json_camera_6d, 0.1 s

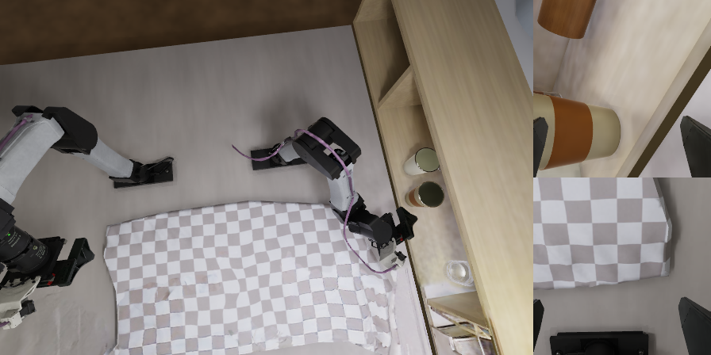R -453 193 610, 6 65 75, -99 12 -3, 87. L 435 156 834, 94 26 23, -34 63 69, 86. Camera 907, 0 -22 -97
{"right": {"position": [-0.453, 0.193, 0.610], "rotation": [0.112, 0.746, -0.656, -0.992, 0.125, -0.027], "gripper": 0.087}, "left": {"position": [0.435, 0.156, 0.834], "rotation": [-0.036, 0.731, -0.682, -0.345, 0.632, 0.695], "gripper": 0.086}}

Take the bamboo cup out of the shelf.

{"right": {"position": [-0.453, 0.193, 0.610], "rotation": [0.111, 0.745, -0.657, -0.992, 0.124, -0.026], "gripper": 0.087}, "left": {"position": [0.465, 0.176, 0.818], "rotation": [-0.095, 0.808, -0.582, -0.354, 0.519, 0.778], "gripper": 0.087}}
